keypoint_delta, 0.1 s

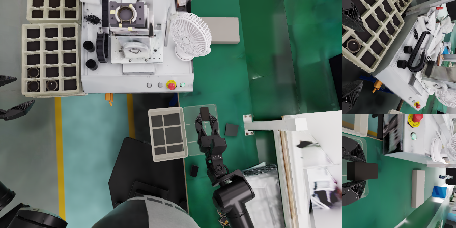R 204 810 68, -2 50 87, 100 -4 5, 34. L -441 655 143, 63 57 53, 66 -2 -75, 92. Camera 884, 7 99 9, 100 -7 0

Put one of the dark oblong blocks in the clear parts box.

R479522435499482505471486508
